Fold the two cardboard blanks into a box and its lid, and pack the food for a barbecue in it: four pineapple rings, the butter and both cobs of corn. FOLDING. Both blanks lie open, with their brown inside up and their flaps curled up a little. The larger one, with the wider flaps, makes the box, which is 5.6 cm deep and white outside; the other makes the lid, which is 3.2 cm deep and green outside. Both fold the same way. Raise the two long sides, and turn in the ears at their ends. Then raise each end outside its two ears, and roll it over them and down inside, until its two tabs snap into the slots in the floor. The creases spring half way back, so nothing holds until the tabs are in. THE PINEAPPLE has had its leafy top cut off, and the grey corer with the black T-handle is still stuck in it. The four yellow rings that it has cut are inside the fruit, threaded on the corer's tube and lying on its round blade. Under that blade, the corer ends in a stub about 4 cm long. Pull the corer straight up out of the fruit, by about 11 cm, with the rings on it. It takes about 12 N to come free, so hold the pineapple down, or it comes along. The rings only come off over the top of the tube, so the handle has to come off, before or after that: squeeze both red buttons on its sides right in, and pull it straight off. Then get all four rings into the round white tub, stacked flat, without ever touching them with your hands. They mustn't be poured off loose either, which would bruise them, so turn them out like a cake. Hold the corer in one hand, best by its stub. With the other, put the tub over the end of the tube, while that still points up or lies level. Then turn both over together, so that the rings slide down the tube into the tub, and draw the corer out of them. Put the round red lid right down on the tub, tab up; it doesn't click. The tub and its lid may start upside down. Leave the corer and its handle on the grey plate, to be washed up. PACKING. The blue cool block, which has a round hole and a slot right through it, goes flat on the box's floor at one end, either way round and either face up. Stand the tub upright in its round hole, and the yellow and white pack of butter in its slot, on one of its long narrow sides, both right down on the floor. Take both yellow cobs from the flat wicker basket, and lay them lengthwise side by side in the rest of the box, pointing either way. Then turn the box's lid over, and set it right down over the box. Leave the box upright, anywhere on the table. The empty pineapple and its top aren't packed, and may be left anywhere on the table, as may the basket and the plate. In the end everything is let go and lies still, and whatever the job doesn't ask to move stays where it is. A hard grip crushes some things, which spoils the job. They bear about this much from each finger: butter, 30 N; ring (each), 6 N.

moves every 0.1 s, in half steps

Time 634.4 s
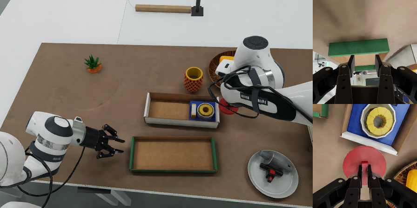C558 R564710374500600500479500598012e596598268 L453721334574567499507495600040e403593250

L495514472485488510500
L497510474491492507500
L500504478494496505500
L500502480
L500500482
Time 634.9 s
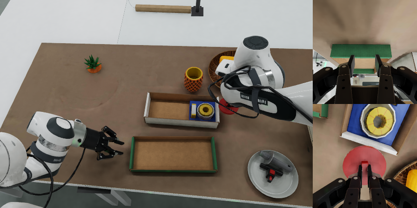C558 R564710374500600500479500598012e596598268 L452723333572569498502501600040e404593250

L502498484
L502498484
L503498486
L501498488
L501498492
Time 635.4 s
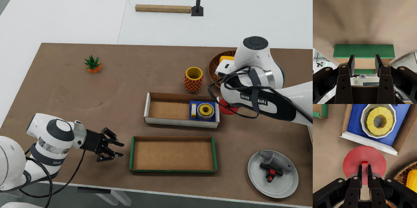C558 R564711374500600500479500598012e596598268 L452723331572570498502501600040e403593248

hold
hold
hold
hold
hold
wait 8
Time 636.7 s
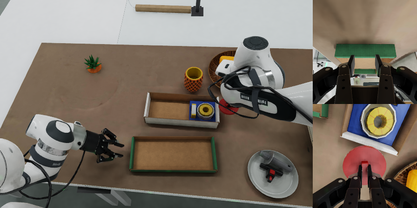C558 R564710374500600500479500598012e596598267 L452722330572570498502501600040e403593246

L500500504
L500500504
hold
hold
hold
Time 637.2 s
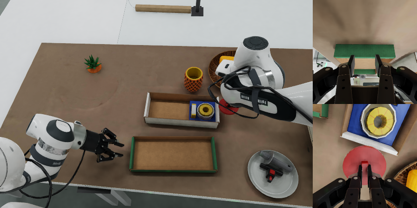C558 R564710374500600500479500598012e596598267 L452723331572570498502501600040e403593247

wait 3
R470502505508500499490
R441506510518500498490
R439506508520500498490
R428510505524500496490
R424508508528502495490
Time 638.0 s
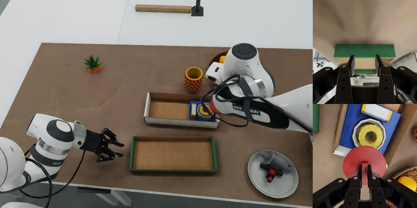C558 R553711376500599511478489597012e595598267 L452723331572570498502501600040e403593247

R440506506524502496490
R438506506522502496490
R442506508522502496490
R445506512522502496490
R457508510516502498490
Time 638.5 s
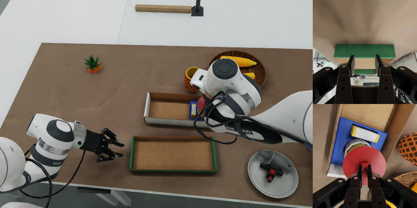C558 R541712376502596526478475594012e592598266 L452723331572570498502501600040e403593247

R482510500510502499490
R505512493
R519512490
R523508488
R521502492
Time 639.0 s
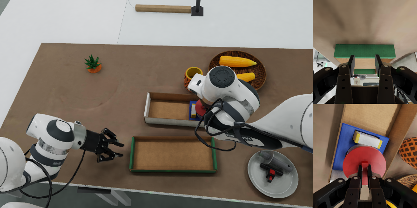C558 R539714374502596528479473594012e592598265 L452723331572570498502501600040e403593247

R518504496
R514508501
R512514503
R513518505
R511514507
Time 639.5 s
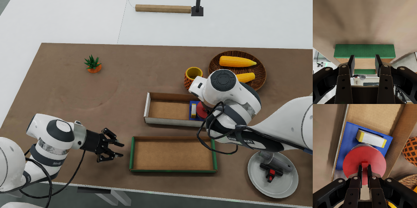C558 R540715373502596529479472594012e592597265 L452723331572570498503501600040e403593247

R509510509
R507508509
R505506512
R505506512
R505506510
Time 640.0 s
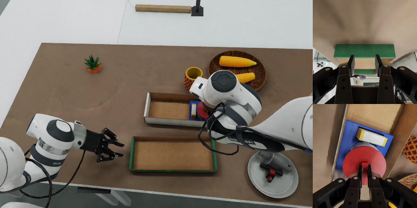C558 R542716373503596529479472594012e592597265 L452723331572570498503501600040e403593247

R501506508
R499504506
R496502504
R496500504
R496498504
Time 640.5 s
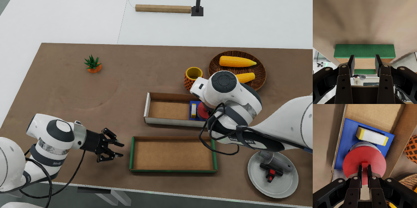C558 R542717373503596529479472594012e592598266 L452723331572570498503501600040e403593247

R496496504
R496498504
R498498502
hold
hold
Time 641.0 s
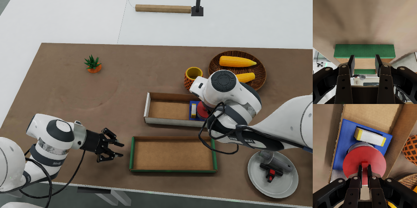C558 R541717374503595530479472594012e592598266 L452723331572570498503501600040e403593247

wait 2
R502506498
R502510498
R502514498
R500516498
R500512500
R498508500
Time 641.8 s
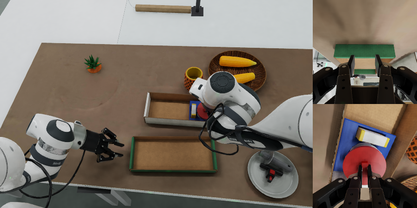C558 R542719374504596529479473594012e592598267 L452723331572570498503501600040e403593247

R499502506
R497500510
R497500514
R498500516
R499502514
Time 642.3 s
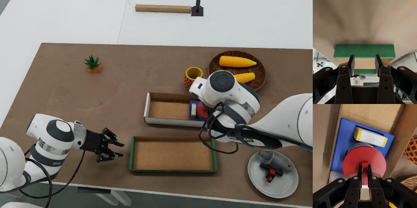C558 R542719375503596529479472594012e592599268 L452723331572570498503501600040e403593247

R499502510
R499500506
hold
R498502504
R498508504
R498508504
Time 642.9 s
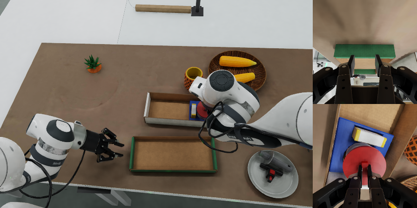C558 R542720376504596529479473594012e592599269 L452723331572570498503501600040e403593247

R498506504
R499506506494500503490
R499506506486500503490
R499506506480500504490
R501508506474498505490
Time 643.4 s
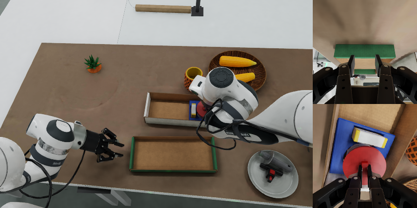C558 R542721377503597525480476595012e591600272 L452723331572570498503501600040e403593247

R500508504472498503490
R500508504472496505490
R498508502472496505490
R498510500470496505490
R498510500470496505490
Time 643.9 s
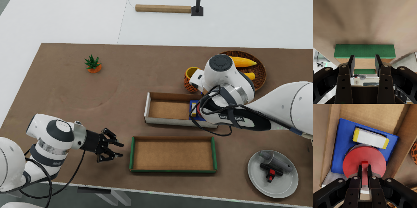C558 R542722378502599511481489598012e591603277 L452723331572570498503501600040e403593247

R498510500471496507490
R498508498477496506490
R498506496484496506490
R495504494488496505490
R495504490490496505490
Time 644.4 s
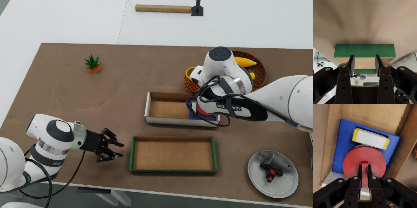C558 R542723379502600504481497598012e591605281 L452722331572570498503501600040e403593247

R495504488490496505490
R495504488492496505490
R495506488494496503490
R495506488
R495506488
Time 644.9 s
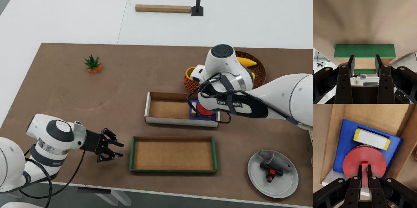C558 R542722379500600501479499598012e592605282 L452722331572570498503501600040e403593247

R495506490
R497506490
R497506492
R497506492
R499502494498502500514
R500498498
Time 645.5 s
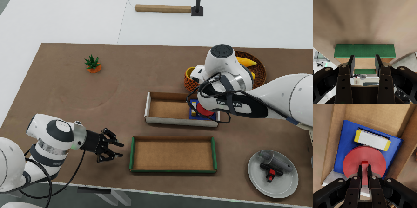C558 R542722379499600500479500598015e592605282 L452722331572570498503501600040e403593247

R502494500500500500516
R505488508502500500508
R505486510
R505486510
R512448519504502500508
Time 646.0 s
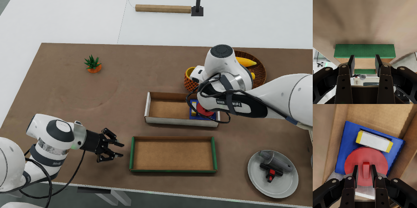C558 R542723378499600499479501598027e592606282 L452722331572570498503501600040e403593247

R519410530506504499508
R535406551508508499529
R549416563510510499521
R548442555508510497520
R552460559508510497528
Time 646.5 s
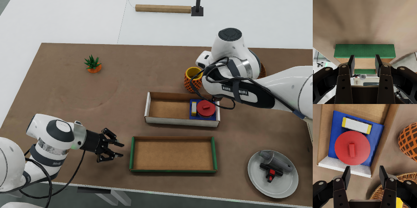C558 R547711387499600502484498599056e594605282 L452722331572570498503501600040e403593247

R553470567508510497520
R554474577508512497520
R557478587510512497508
R560482592510512497500
R562484594510512495500
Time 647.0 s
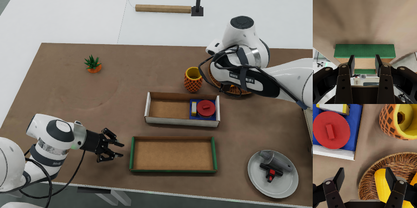C558 R557708400498600506491494599076e595608286 L452722331572570498503501600040e403593247

R547488572508508495500
R548490574510508495500
R550492577509510493500
R559494586511512493500
R547494572509510493500
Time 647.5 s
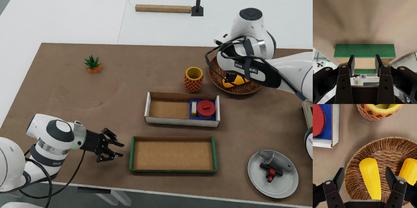C558 R565708412498600509497491600076e597613292 L452722331572570498503501600040e403593247

R550498575509510493500
R552502579511510493500
R559504588511512493500
R550500573511510493500
R550506577511510493500
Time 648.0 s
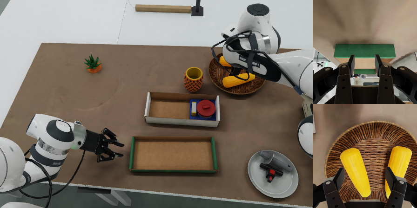C558 R573710423498599512503488599076e598620299 L452722331572570498503501600040e403593247

R550508581511512493500
R553510585511512493500
R546508574511510493500
R541508568509510493500
R536504563509508491500
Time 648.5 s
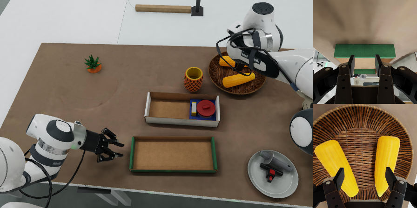C558 R580715433498599515508485599076e599628305 L452722331572570498503501600040e403593247

R534500557509508491500
R531498551509508491500
R529496545507508491500
R526494538507506491500
R524492534507506491500
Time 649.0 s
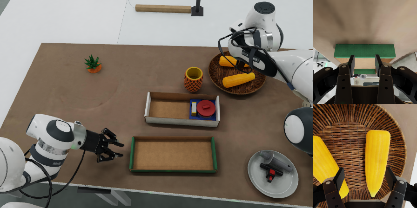C558 R584717439498598517511483598076e600634309 L452722331572570498503501600040e403593247

R521490532507506491500
R521490532507506491500
R523490530507506491500
R521490526505506491500
R516488520505506491500
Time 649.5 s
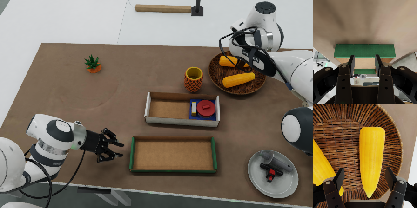C558 R585719442498598518512482598076e600637311 L452722331572570498503501600040e403593247

R514486517505504491500
R512484515505504491500
R511482513505504491500
R511482511505504491500
R509486509503504492500
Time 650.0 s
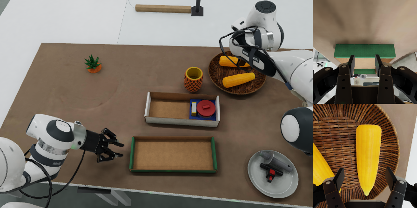C558 R587717443500598520512481597076e600638311 L452722331572570498503501600040e403593247

R505492506503504494500
R500496502
hold
hold
hold
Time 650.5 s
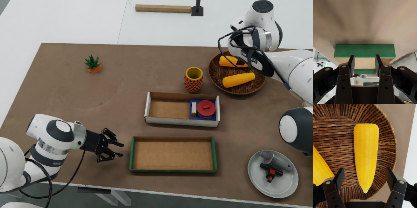C558 R587717444503598520513479597076e599638311 L452722331572570498503501600040e403593247

hold
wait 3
R500516504
R501530506
R501540508
R501538508
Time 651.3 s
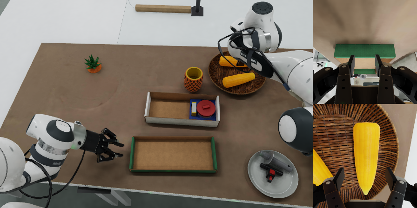C558 R587719444503598520513480597076e599639312 L452722331572570498503501600040e403593247

R501536510
R501530510
R501526510
R499524512
R499524512
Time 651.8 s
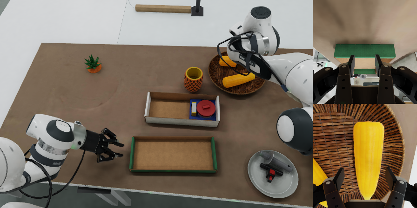C558 R587724444503598520513480597076e599641313 L452722331572570498503501600040e403593247

R499524512
R501522514
R501516514
R499510514
R499506512
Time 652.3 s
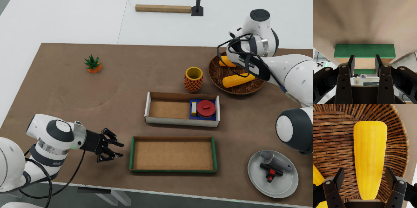C558 R587727445503598520513480597076e599642313 L452722331572570498503501600040e403593247

R499504512
R499504512
R499504512
R499504510502500500460
R499504508500500500460
R499504506500500500460
R498502502500500500460
